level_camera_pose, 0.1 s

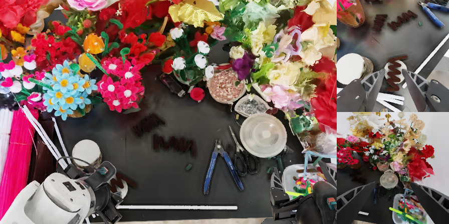R 238 872 173, -12 55 83, 99 -3 16, 82. L -127 1032 172, 29 91 29, 70 0 -71, 41. Camera 1057, 0 95 31, 100 0 0
R560718293488555583599497516082 L468758293529591529570500429041

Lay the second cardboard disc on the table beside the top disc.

L467751295529590532575500433072
